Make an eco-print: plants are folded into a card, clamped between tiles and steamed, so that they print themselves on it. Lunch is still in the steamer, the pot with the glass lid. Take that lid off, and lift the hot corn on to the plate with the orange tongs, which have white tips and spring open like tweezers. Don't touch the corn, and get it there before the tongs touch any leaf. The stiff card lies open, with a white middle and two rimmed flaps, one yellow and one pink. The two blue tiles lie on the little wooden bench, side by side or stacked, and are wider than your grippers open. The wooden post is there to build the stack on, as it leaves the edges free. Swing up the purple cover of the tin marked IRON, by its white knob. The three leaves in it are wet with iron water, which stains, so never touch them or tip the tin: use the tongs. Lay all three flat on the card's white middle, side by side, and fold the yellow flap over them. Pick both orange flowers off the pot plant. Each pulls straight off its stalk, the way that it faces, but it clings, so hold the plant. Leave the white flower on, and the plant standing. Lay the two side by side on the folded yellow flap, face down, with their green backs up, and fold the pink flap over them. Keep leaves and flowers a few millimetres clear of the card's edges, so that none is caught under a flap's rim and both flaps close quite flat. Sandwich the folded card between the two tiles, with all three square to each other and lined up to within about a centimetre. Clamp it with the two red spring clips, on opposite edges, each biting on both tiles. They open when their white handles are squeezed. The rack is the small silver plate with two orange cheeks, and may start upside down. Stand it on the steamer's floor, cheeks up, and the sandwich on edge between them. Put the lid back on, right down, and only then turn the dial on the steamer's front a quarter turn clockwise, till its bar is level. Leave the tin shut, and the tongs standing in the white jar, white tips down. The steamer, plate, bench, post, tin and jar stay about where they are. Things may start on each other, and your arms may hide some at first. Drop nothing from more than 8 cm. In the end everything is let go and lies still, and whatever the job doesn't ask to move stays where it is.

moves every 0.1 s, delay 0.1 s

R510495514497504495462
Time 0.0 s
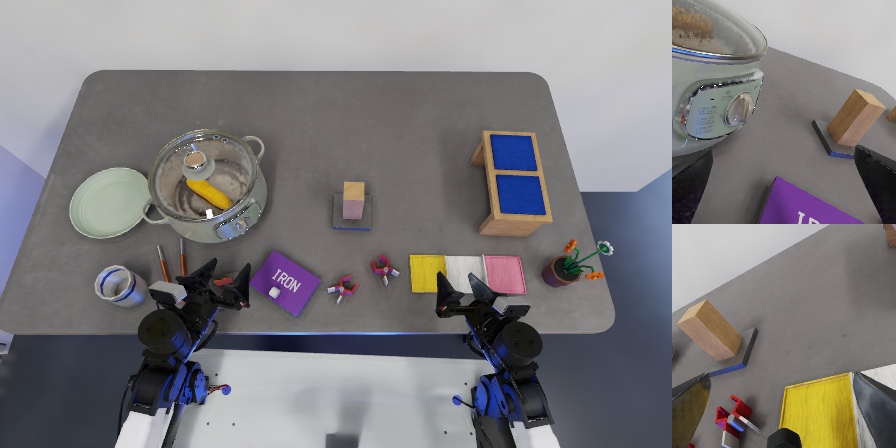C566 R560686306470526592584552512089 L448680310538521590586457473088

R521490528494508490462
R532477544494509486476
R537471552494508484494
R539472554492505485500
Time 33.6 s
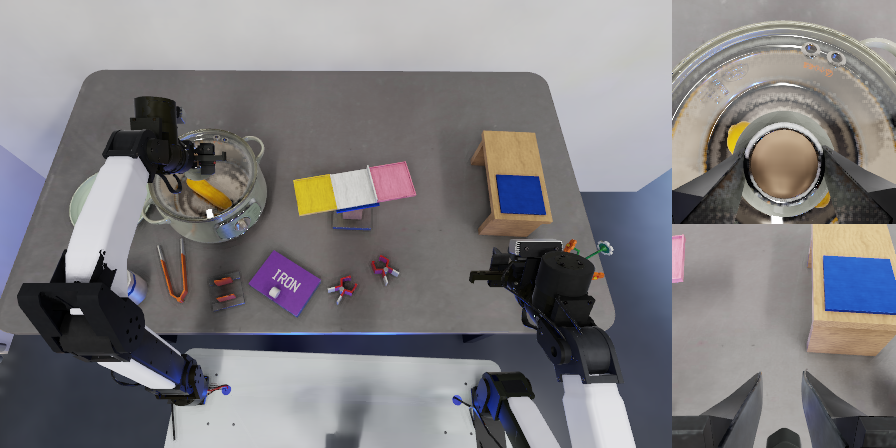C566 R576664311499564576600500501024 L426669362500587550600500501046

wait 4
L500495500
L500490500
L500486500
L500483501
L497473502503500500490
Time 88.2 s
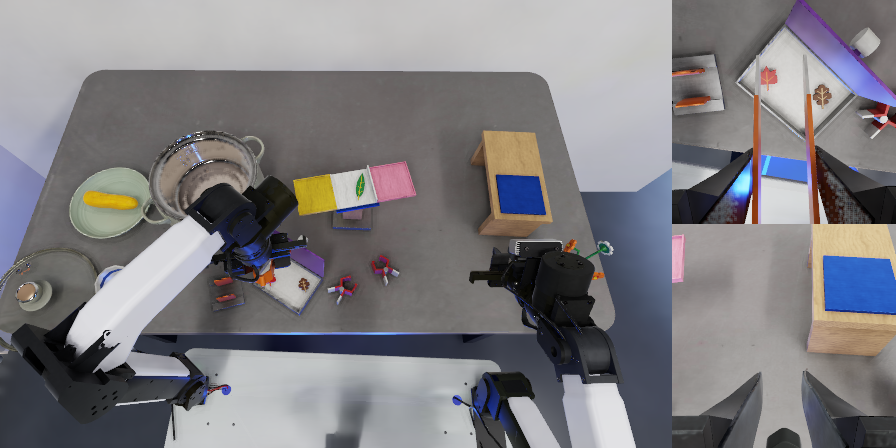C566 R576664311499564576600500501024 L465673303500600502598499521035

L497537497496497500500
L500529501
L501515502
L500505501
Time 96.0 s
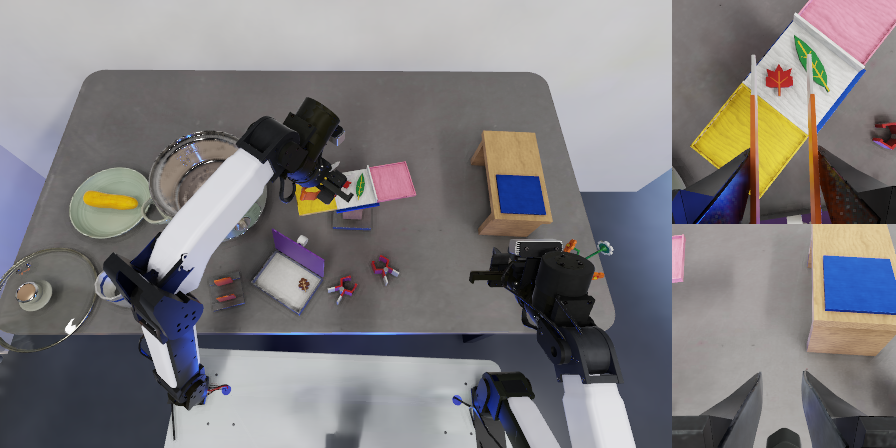C566 R576664311499564576600500501024 L493660342524592529577500436038

L476494440496511507500
L476497441497512506500
L474505444497511506500
L472511445497510506500
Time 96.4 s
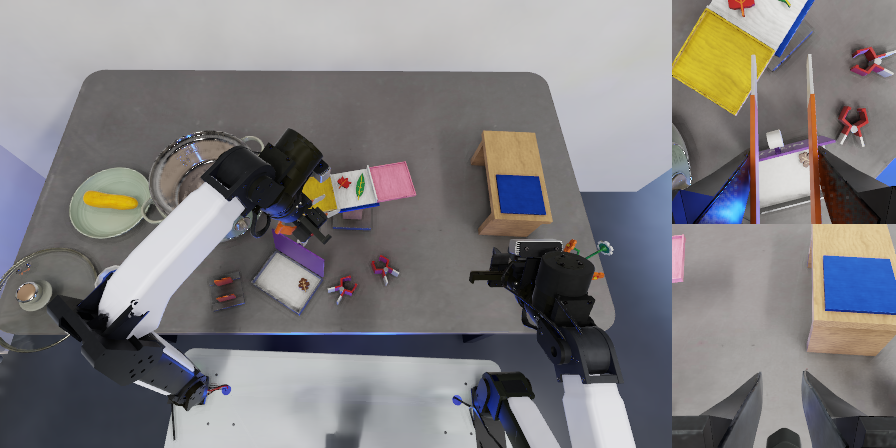C566 R576664311499564576600500501024 L483658318520596521567502426038

L470519449498508506500
L469526453498506505500
L479539468499501500500
L490549481499497496500
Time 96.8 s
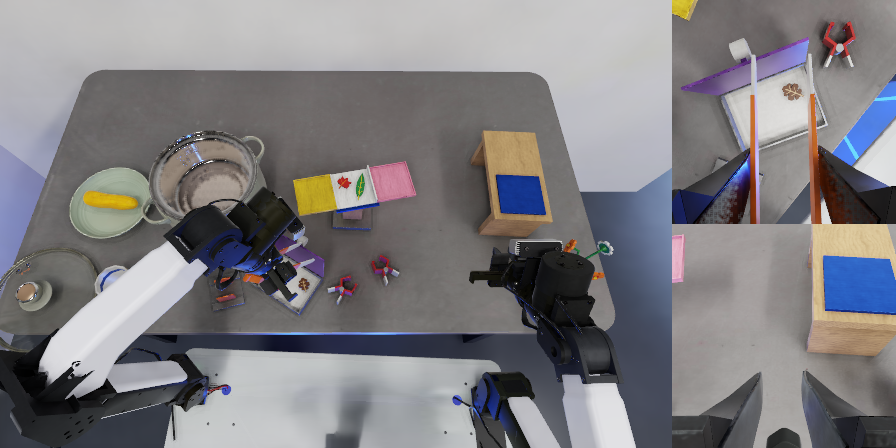C566 R576664311499564576600500501024 L471666301516597517561504421038

L502550496500495494500
L509545504501495492500
L509534506502497494500
L506525504501499496500
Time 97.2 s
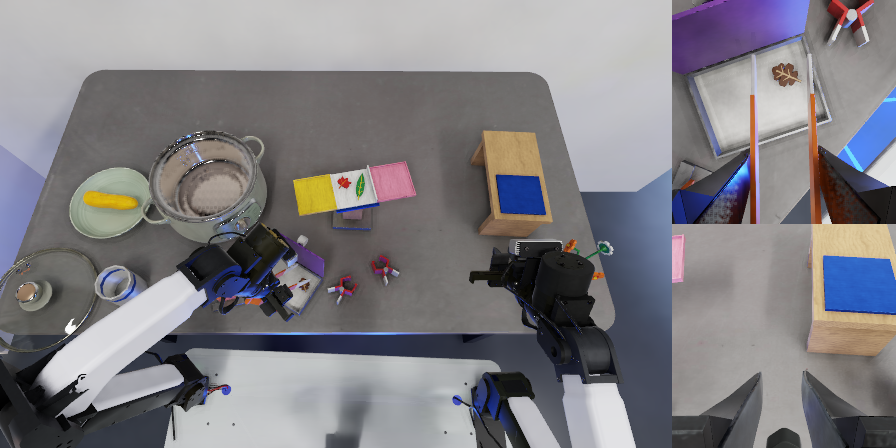C566 R576664311499564576600500501024 L470686298519597517564501423038

L504512503
L502503502
L502499501
hold
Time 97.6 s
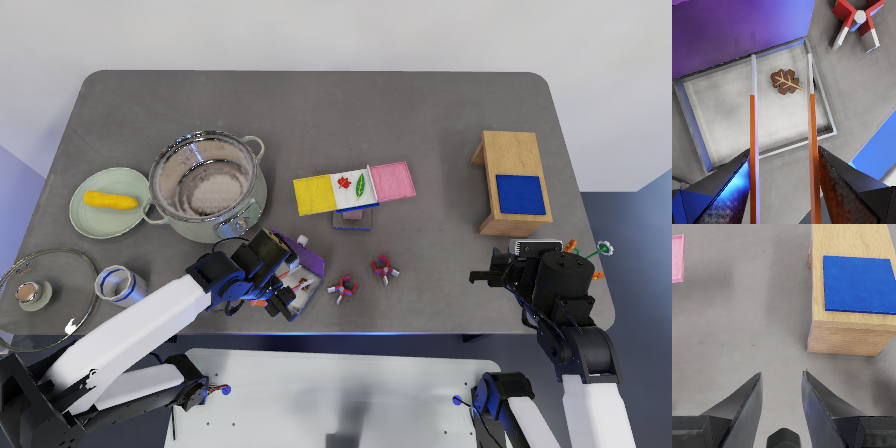C566 R576664311499564576600500501024 L471691299521596518565500424038

hold
L499509495
L496518491
L496520491
L498517495
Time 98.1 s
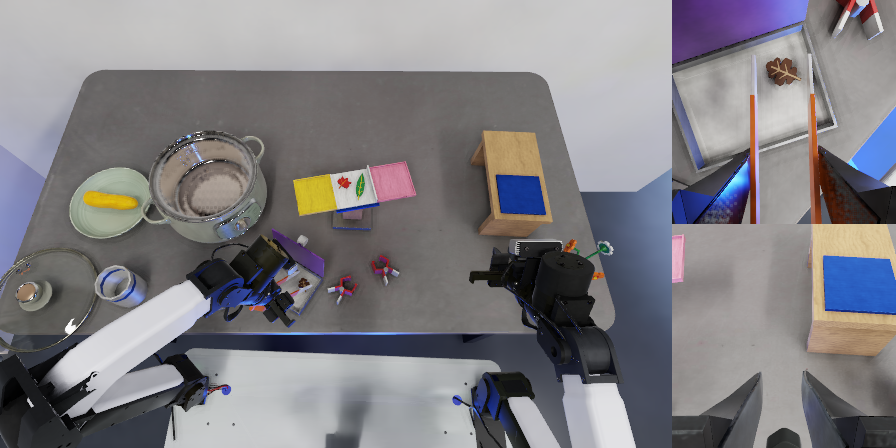C566 R576664311499564576600500501024 L469696296521596517565500424038

L500513499
L501510500
L501508501
L501509500
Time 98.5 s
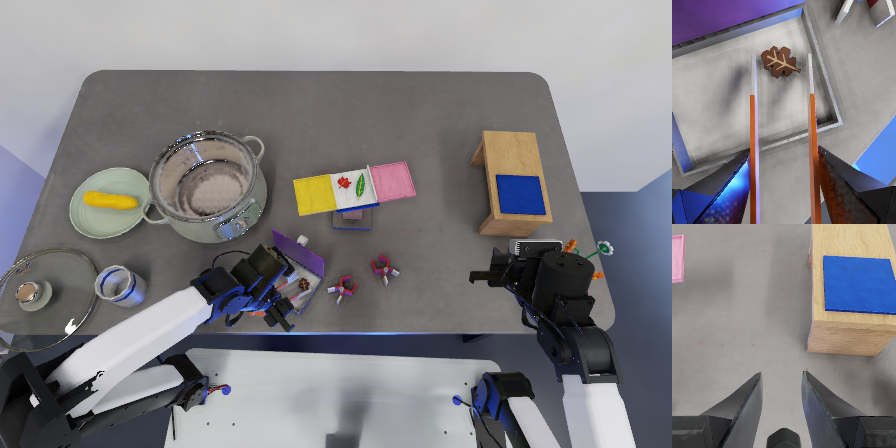C566 R576664311499564576600500501024 L469700295521596518565500424038

L500505500500499500462
L500502500500499500462
L500500500500500500476
L501500501500500500479
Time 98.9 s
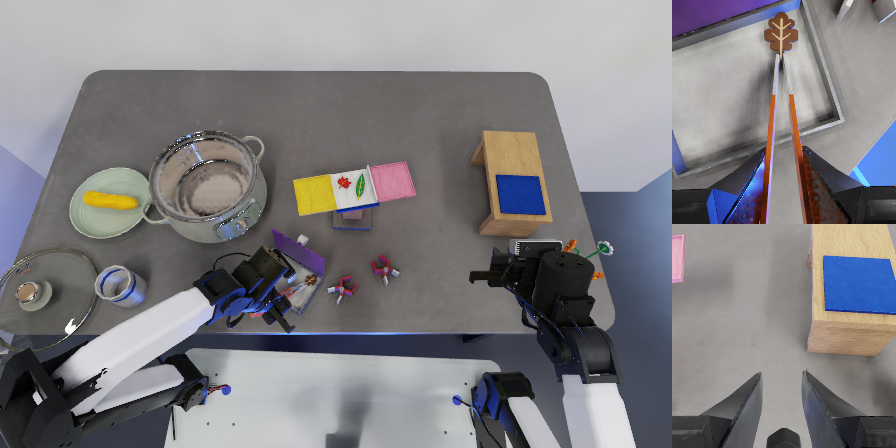C566 R576664311499564576600500501024 L469702295521596517565499424021

L501500501500500500479
L501500501500500500479
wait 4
L500500500500500500515
L500500500500500500515
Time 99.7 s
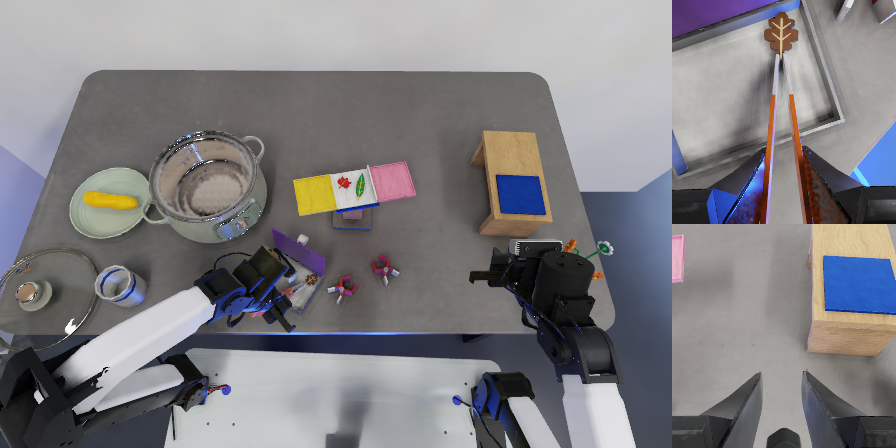C566 R576664311499564576600500501024 L469702295521596517565499424022

L500500500500500500512
hold
hold
hold
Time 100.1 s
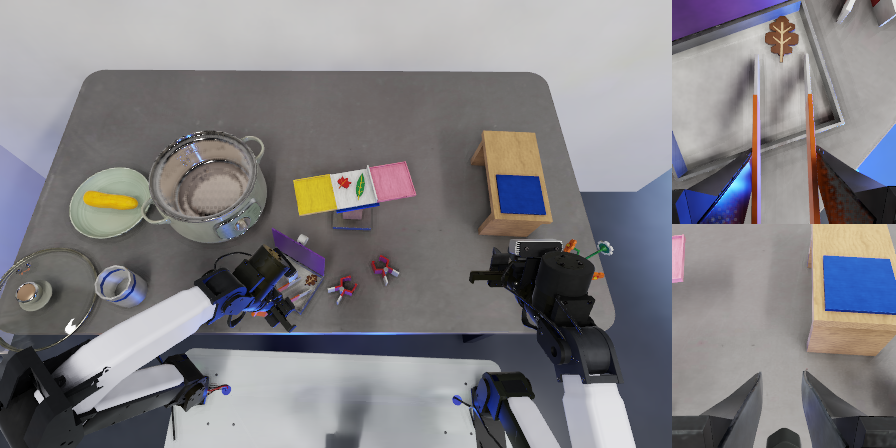C566 R576664311499564576600500501024 L469702295521596517565499424036

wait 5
L500493499
L500485499
L500473500
L499467500
L503467504
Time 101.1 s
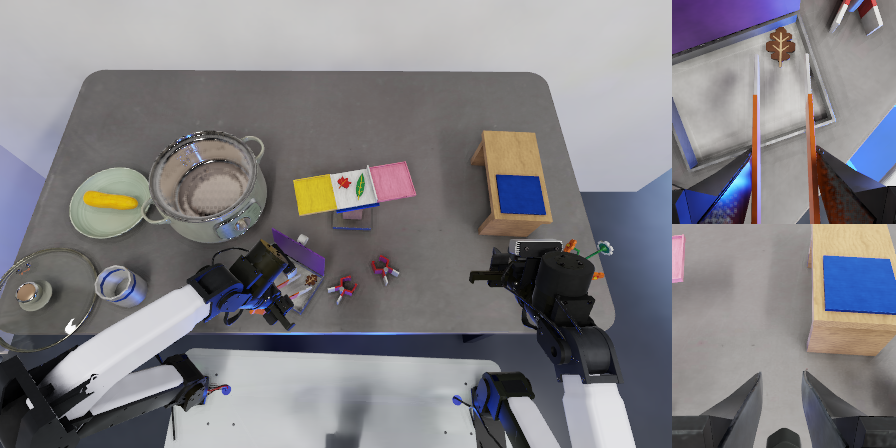C566 R576664311499564576600500501024 L470694296522596518565499424036

L508472507
L506495505
L501516501
L499516499
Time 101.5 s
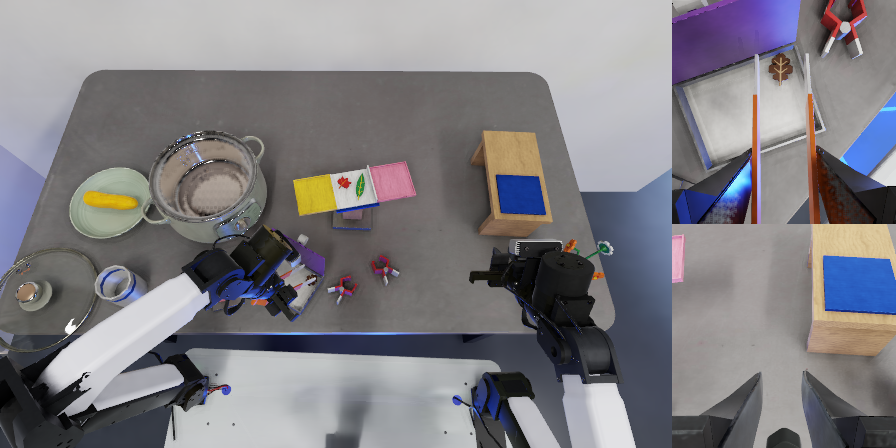C566 R576664311499564576600500501024 L472688297522596517565499424036

L501505502
L502500503
L501500502
hold
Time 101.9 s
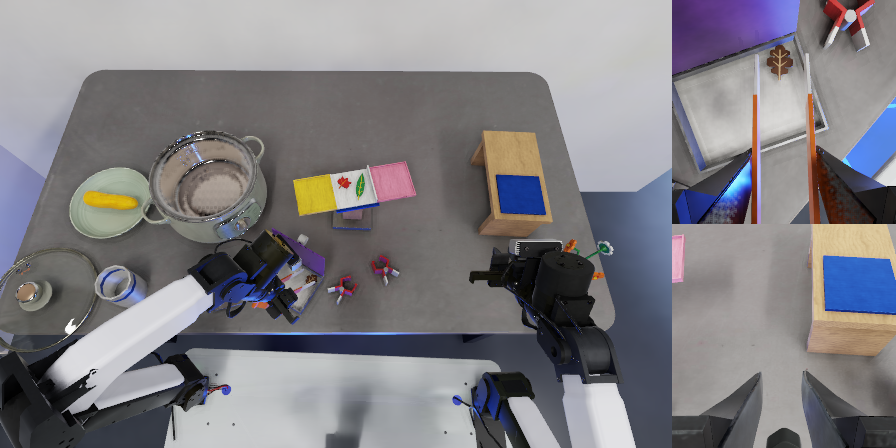C566 R576664311499564576600500501024 L472690297521596517565499424036

hold
L498507505501506500500
L496515507500513500500
L496518508500517500500
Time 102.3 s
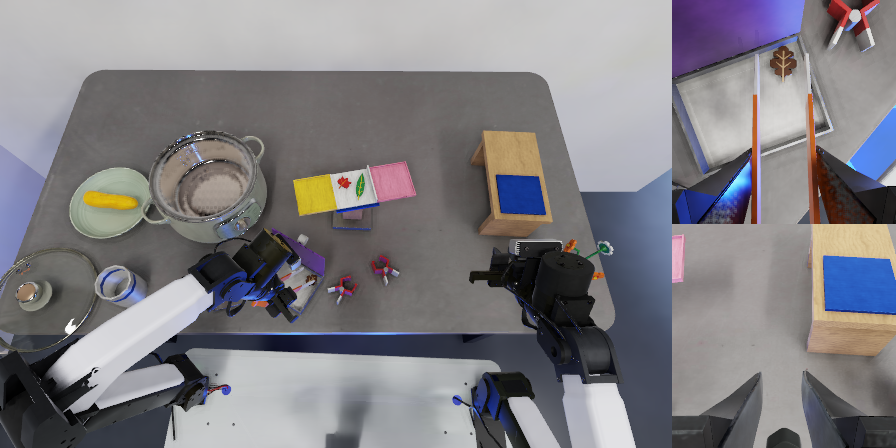C566 R576664311499564576600500501024 L471692299521596517563500422036

L499517507500518499500
L500513504500512498500
L501510502500507498500
L502509500500504499500
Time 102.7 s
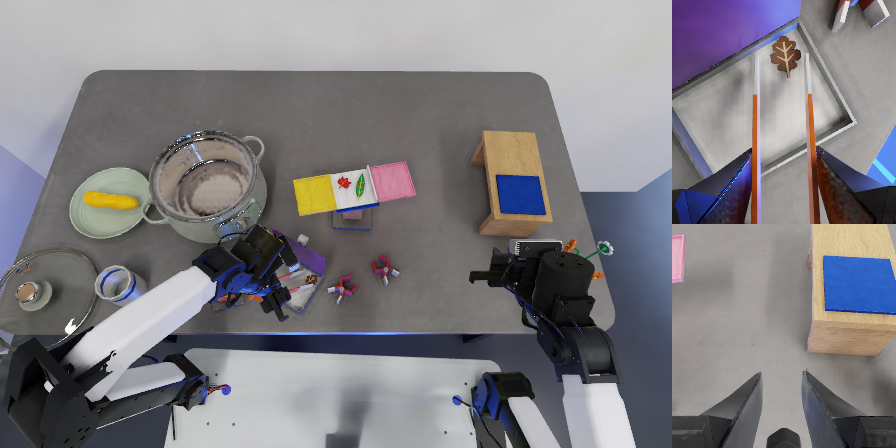C566 R576664311499564576600500501024 L470698301524596513549499413036

L502509500
L502508500
L502508500
L502505500500501499464
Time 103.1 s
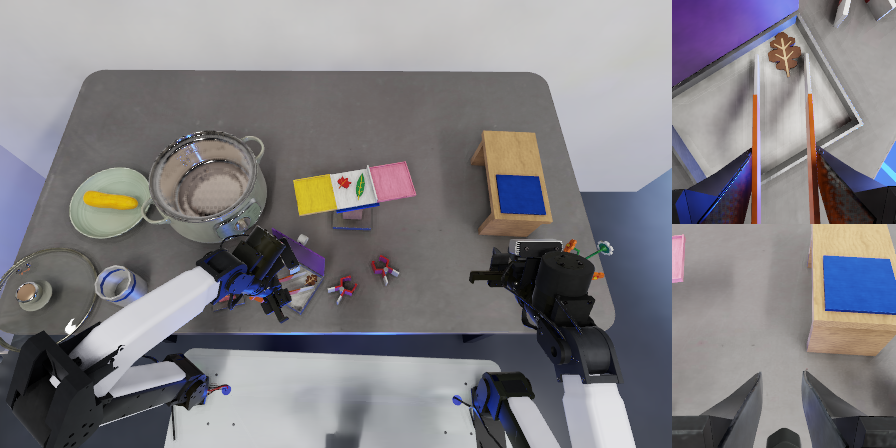C566 R576664311499564576600500501024 L470702301524596513548500412036

L501502499500501499464
L501500499500501499470
L501500499500500499470
L501500499499500500470
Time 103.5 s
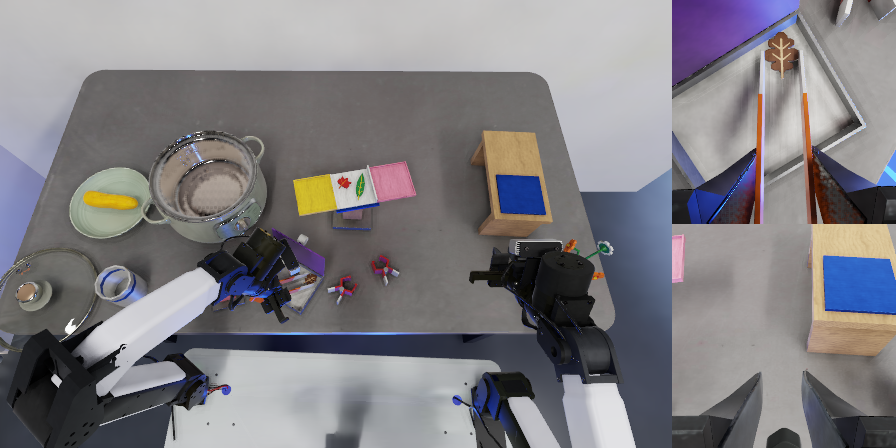C566 R576664311499564576600500501024 L470703301524596513548500412030

hold
hold
hold
hold
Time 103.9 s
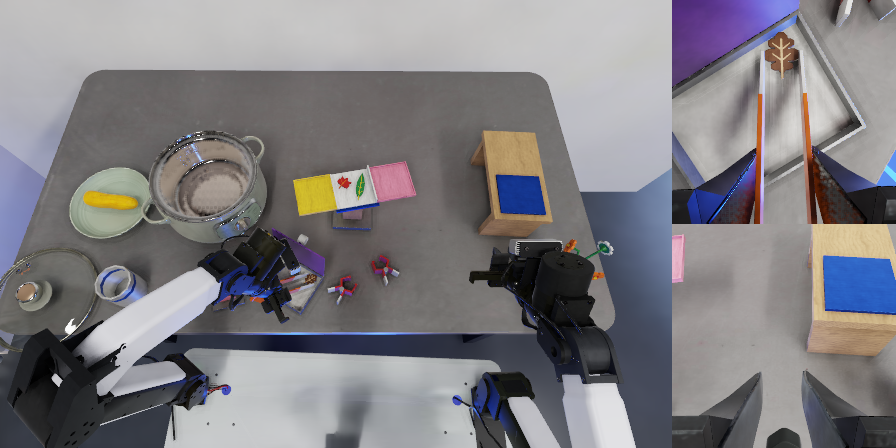C566 R576664311499564576600500501024 L470703301524596513547500412030

hold
hold
L500494499
L500487500
L500484500
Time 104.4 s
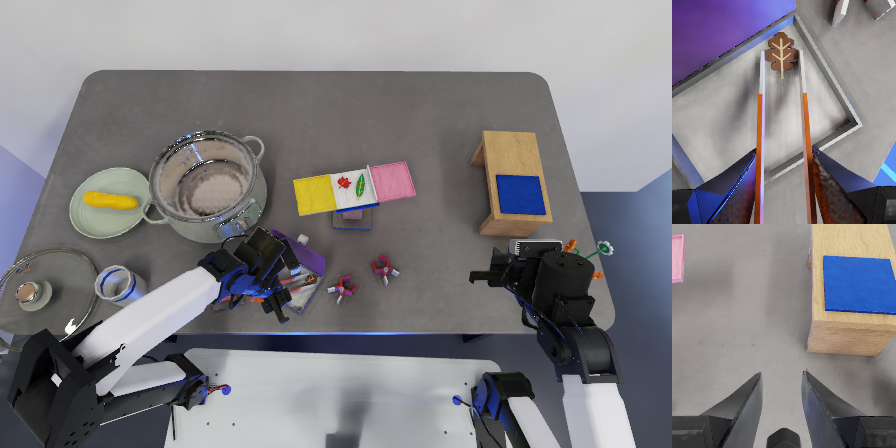C566 R576664311499564576600500501024 L470701301524596512547499412030

L500484500
L499474499500501499490
L498464499
L494448496500503498490
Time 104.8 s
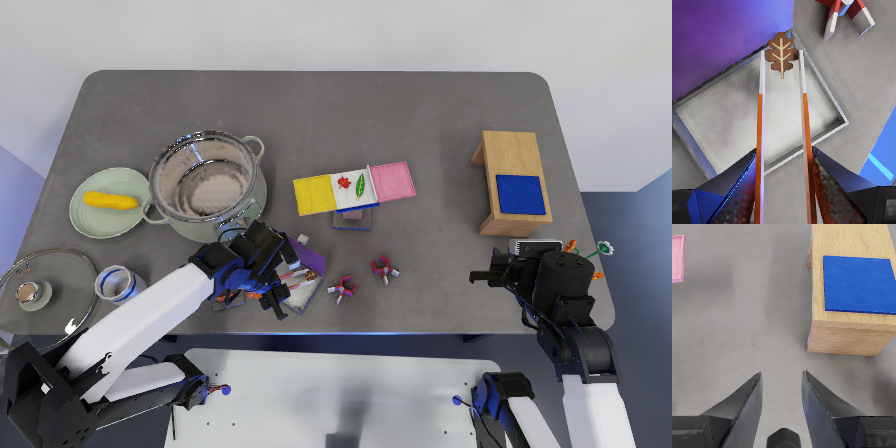C566 R576664311499564576600500501024 L471690301526596513547499412030

L490439492499505497490
L499441504500502498490
L509450518500499500490
L522468538501492503490
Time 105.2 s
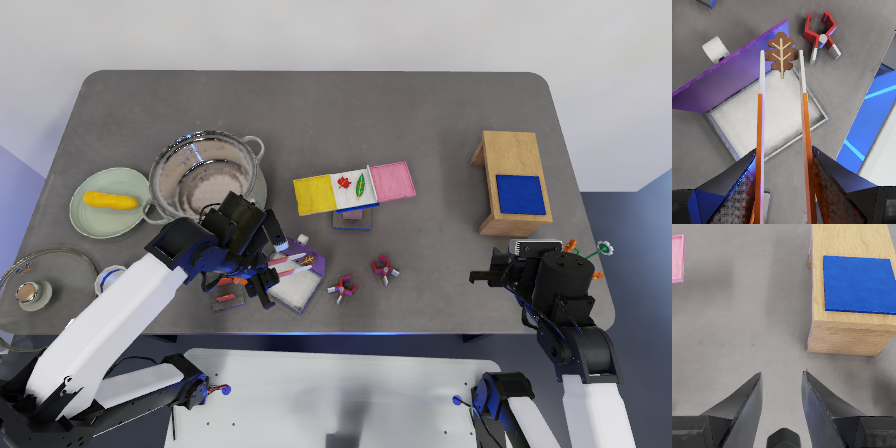C566 R576664311499564576600500501024 L472667305530594514544499410030

L529483549501486505490
L533488555501484503490
L532487557500485500490
L528493551500488499490
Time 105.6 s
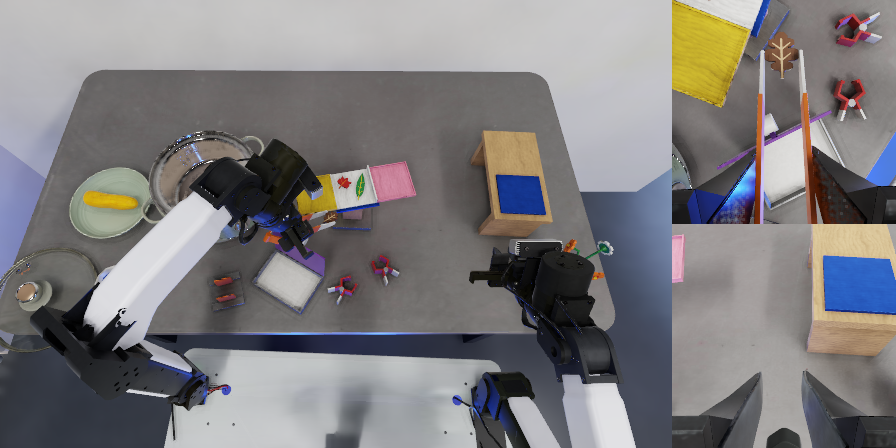C566 R576664311499564576600500501024 L486660325526595519558501418030

L524502545499489499490
L512515526499493500490
L502525510500496501490
L498517503
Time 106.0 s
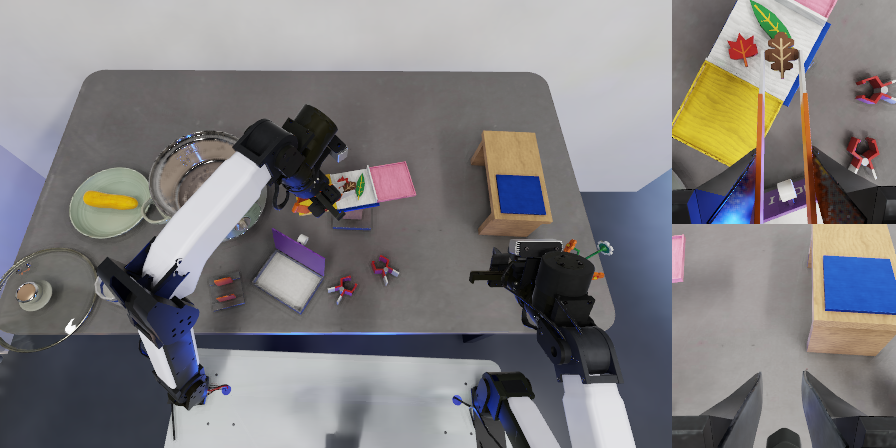C566 R576664311499564576600500501024 L493664335525595518564498424030

L500503505
L500497505
L499499504
L499499503
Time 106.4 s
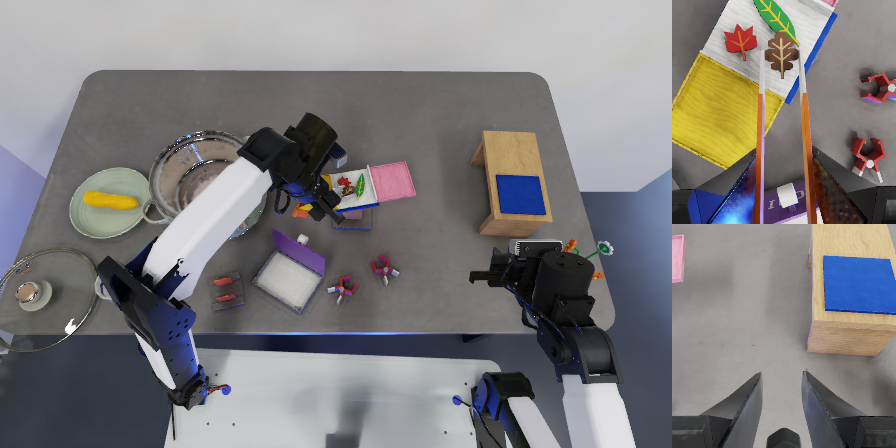C566 R576664311499564576600500501024 L493666335524595519565498424030

L499499503
L499500502
hold
hold
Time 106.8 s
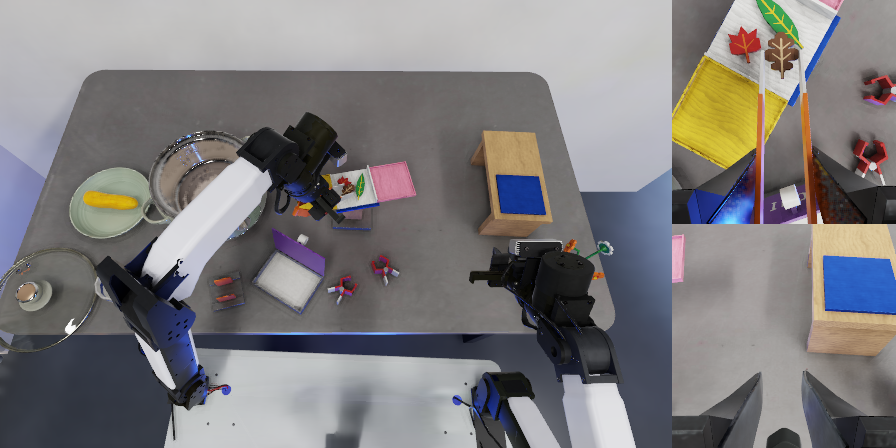C566 R576664311499564576600500501024 L493666336524595520565499424030

hold
L499508501
L498517502
L499516502
L501510502
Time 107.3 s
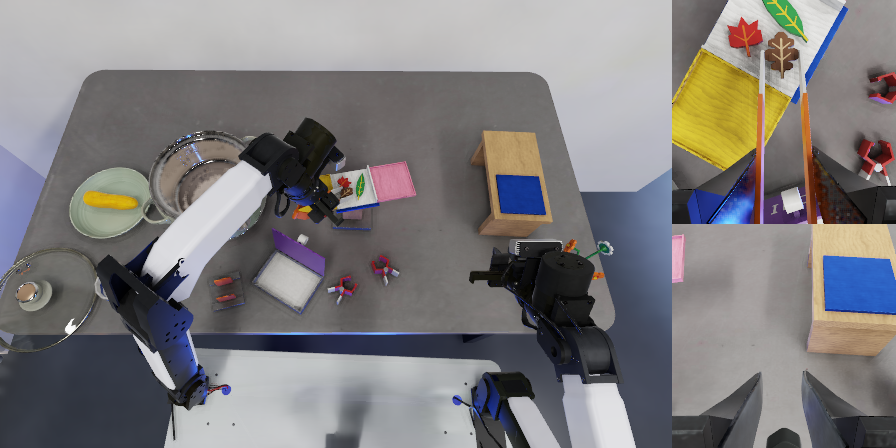C566 R576664311499564576600500501024 L492670336524595520566499425030

L502506502
L501507501
L501505500500500500514
L501502500500500500507
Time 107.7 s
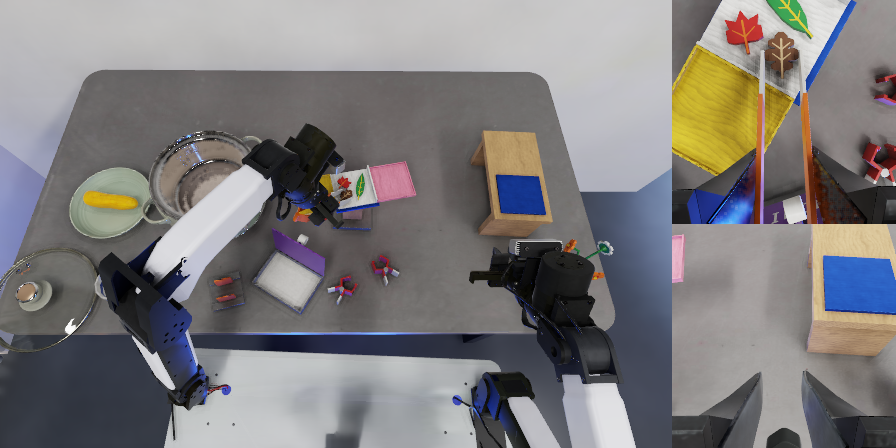C566 R576664311499564576600500501024 L492673336524595520566499425031

hold
hold
hold
hold
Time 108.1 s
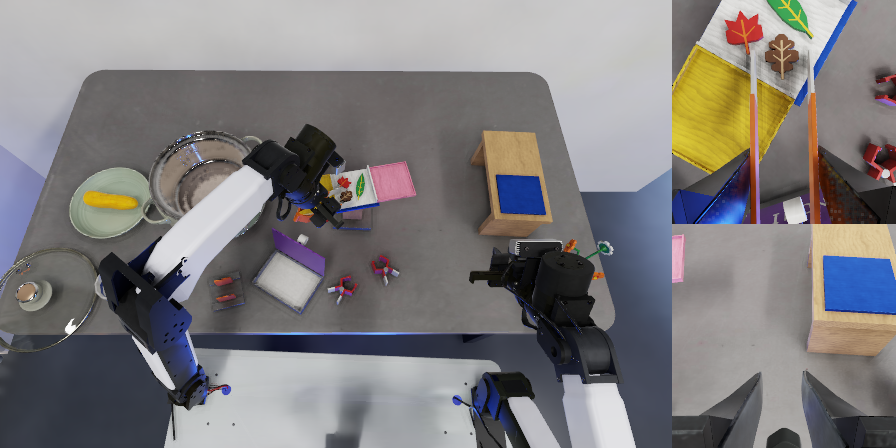C566 R576664311499564576600500501024 L492674336524595520566500425038

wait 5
L500490500
L500480500
L497472498499499499493
L493471496498497498493
L480481491495490492495
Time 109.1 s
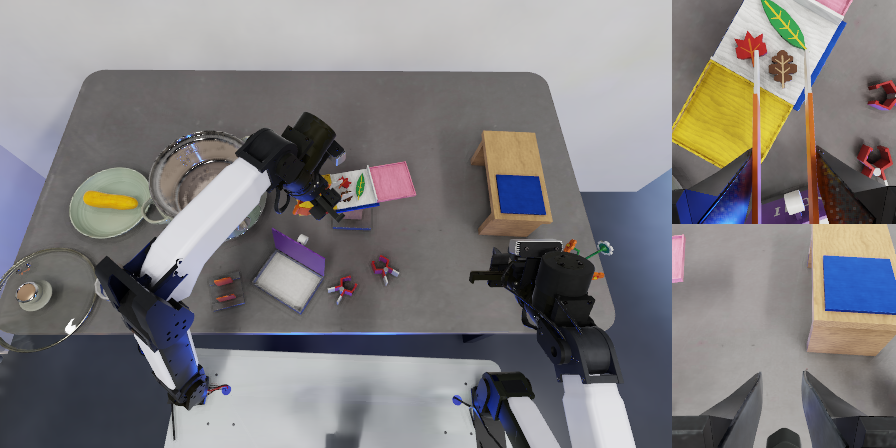C566 R576664311499564576600500501024 L492663337525594522567500426033

L469491488493483486500
L462495488492477481500
L462496489494475478500
L463498489495475477500
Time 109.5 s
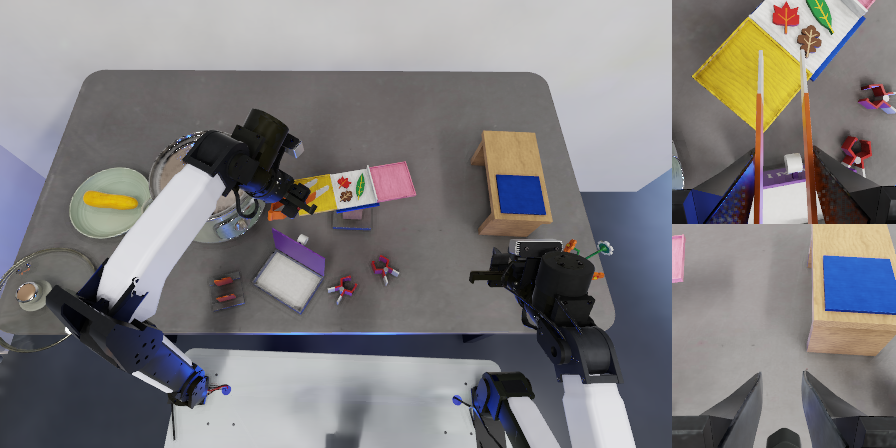C566 R576664311499564576600500501024 L479662333536591521580482443032

L464498490496475477500
L465497491497475477500
L464497491497475477500
L465496491498475476500
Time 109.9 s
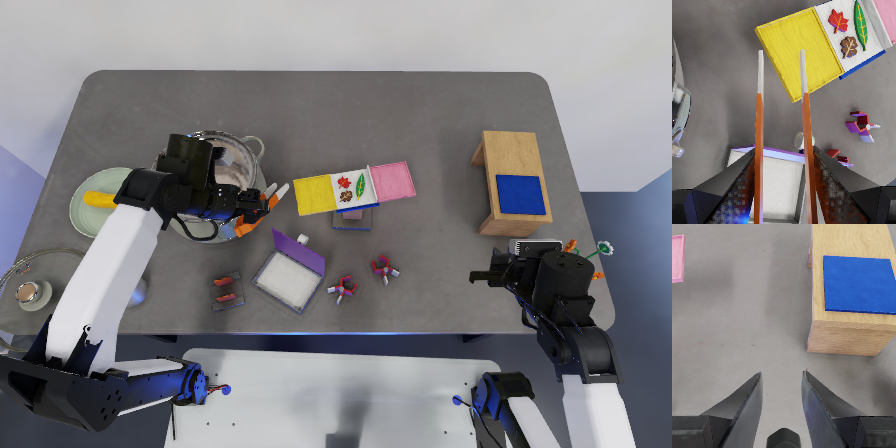C566 R576664311499564576600500501024 L460662329552579532585452480032

L465496491499475476500
L465494491500476477500
L465494491501476477500
L465494491503477477500
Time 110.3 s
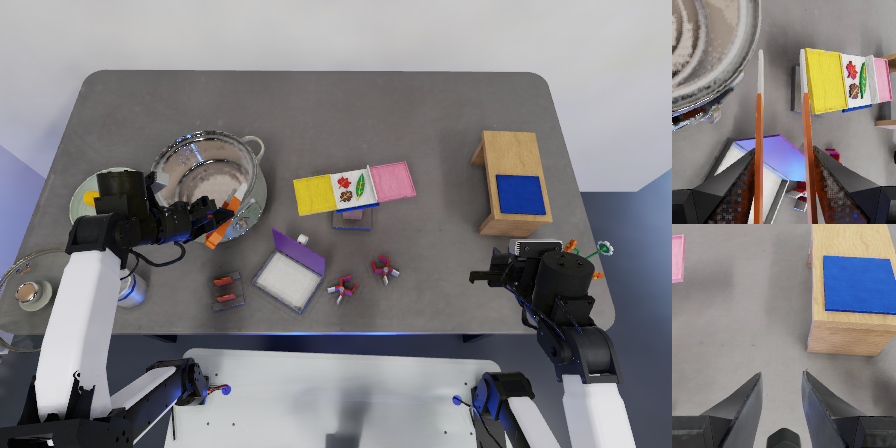C566 R576664311499564576600500501024 L447662326558566547573432506032

L464493491504477477500
L463492491505477477500
L463492491505477476500
L463493490502477477500
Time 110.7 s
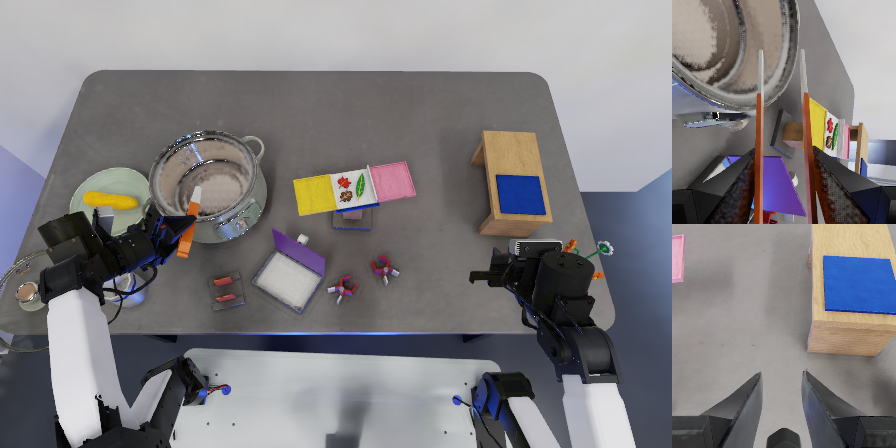C566 R576664311499564576600500501024 L430661322555548568545414524032

L464493489500477477500
L466494488496478477500
L468494487493479477500
L471495487490480476500
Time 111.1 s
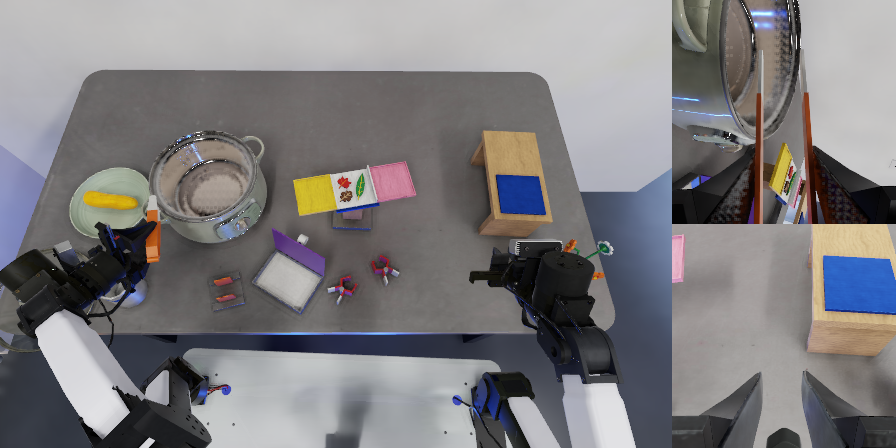C566 R576664311499564576600500501024 L415660318543537583509407537032

L474496487489480476500
L476498487488482475500
L477498488486482475500
L479499488484484475500
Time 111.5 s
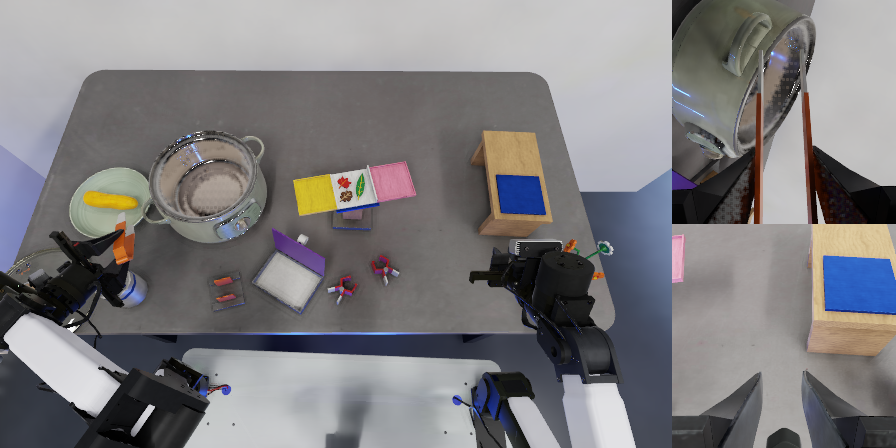C566 R576664311499564576600500501024 L403660314532540586471418549032

L480500487483484475500
L482501486482485473500
L482501486482486473500
L482502486482487473500
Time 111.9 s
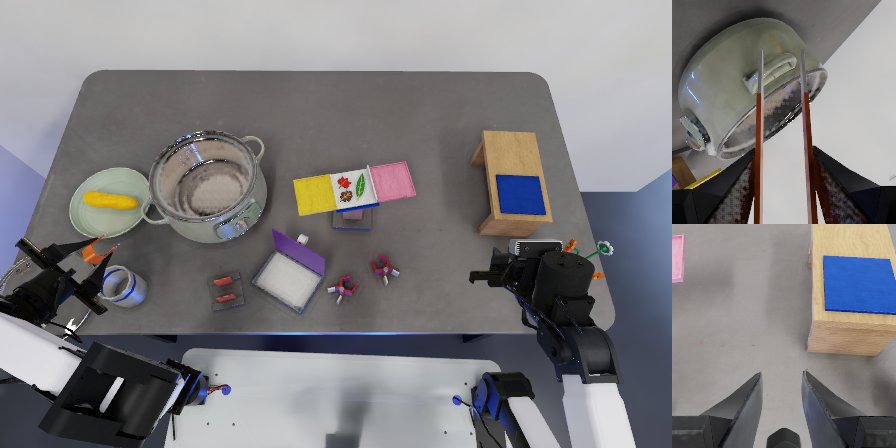C566 R576664311499564576600500501024 L394660310528550582438444555032

L483502486482488472500
L485502487484489473500
L488502488485490475500
L492503490488493480500
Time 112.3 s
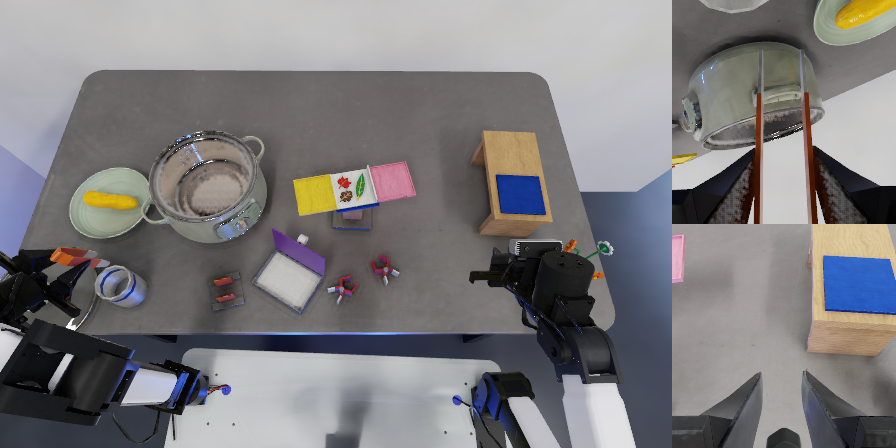C566 R576664311499564576600500501024 L384661306534558574417483553032

L494504491490494483500
L499513494494497489500
L502521497497498494500
L503515498498499497500
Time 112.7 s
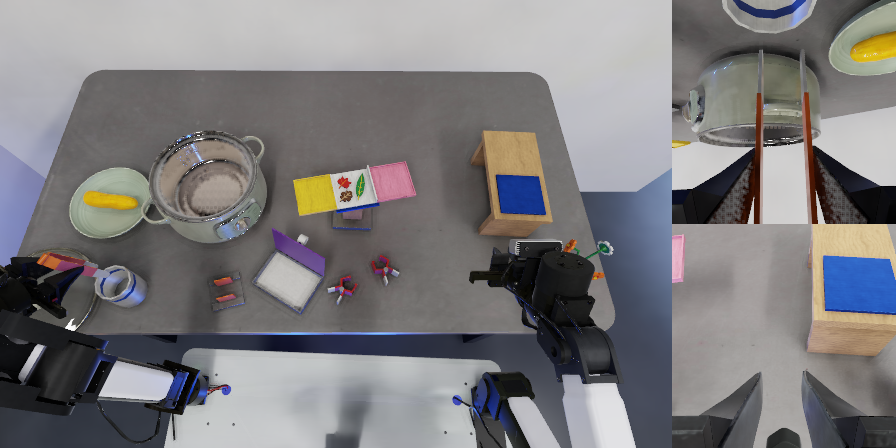C566 R576664311499564576600500501024 L382666304539560570413499549032

L501505499
L502499499
L503499499
L503499500
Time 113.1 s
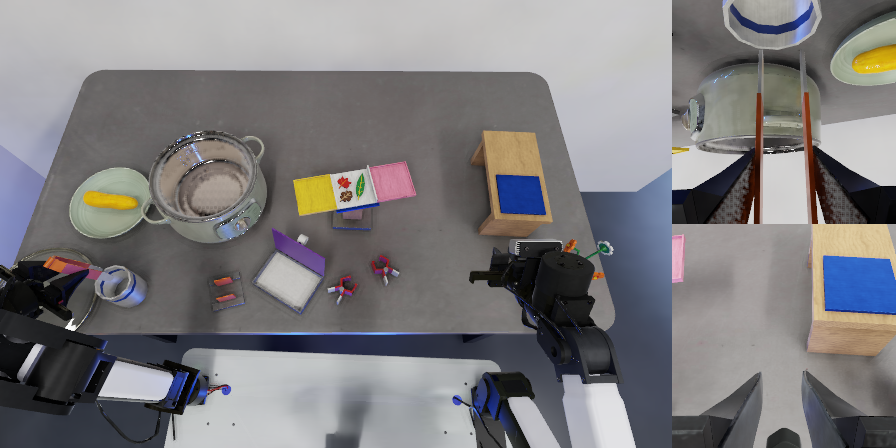C566 R576664311499564576600500501024 L382668304538560570413499549032

L503499499
L503499499
L502499499
hold
hold
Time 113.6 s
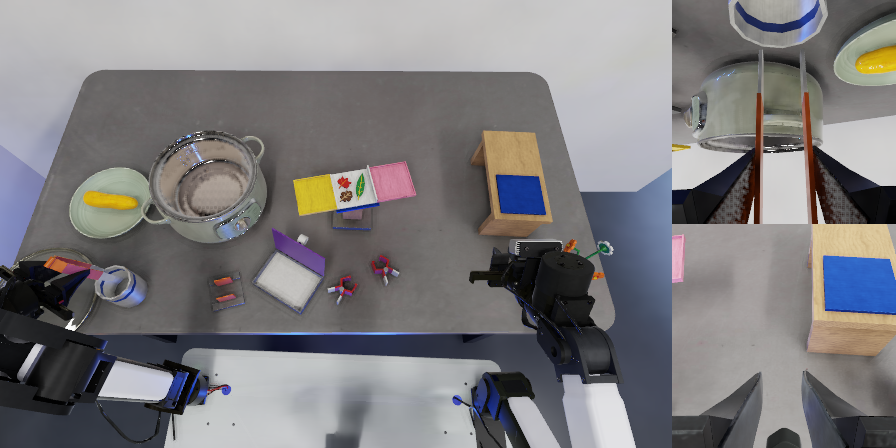C566 R576664311499564576600500501024 L382668303539560570413500549032

hold
L500512500
L500524500
L499532501
